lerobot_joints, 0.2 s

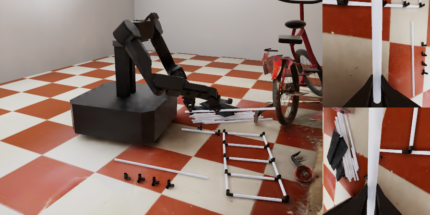R joints -42 14 48 -53 -80 -7 58, 652 -56 236, 14 62 -77, 11 -78 -61, 12. L joints 24 -13 -63 91 71 46 -34, 481 -49 209, 32 -49 -81, -8 -87 49, 12. Torso joints 328. Base. Camera 896 -1785 878, -32 88 -34, 94 34 0
{"right_j1.pos": -41.9, "right_j2.pos": 14.3, "right_j3.pos": 47.9, "right_j4.pos": -52.5, "right_j5.pos": -79.6, "right_j6.pos": -6.8, "right_j7.pos": 57.7, "right_grip.pos": 12, "left_j1.pos": 23.8, "left_j2.pos": -13.1, "left_j3.pos": -63.0, "left_j4.pos": 91.1, "left_j5.pos": 71.2, "left_j6.pos": 46.1, "left_j7.pos": -34.0, "left_grip.pos": 12, "t1.pos": 327.8, "forward.pos": 0.0, "left.pos": 0.0, "turn_left.pos": 0.0}

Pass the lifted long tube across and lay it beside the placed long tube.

{"right_j1.pos": -41.9, "right_j2.pos": 14.3, "right_j3.pos": 47.9, "right_j4.pos": -52.5, "right_j5.pos": -79.6, "right_j6.pos": -6.9, "right_j7.pos": 57.7, "right_grip.pos": 0, "left_j1.pos": 23.8, "left_j2.pos": -13.1, "left_j3.pos": -63.0, "left_j4.pos": 91.1, "left_j5.pos": 71.2, "left_j6.pos": 46.1, "left_j7.pos": -34.0, "left_grip.pos": 0, "t1.pos": 327.8, "forward.pos": -5.0, "left.pos": 8.3, "turn_left.pos": 0.0}
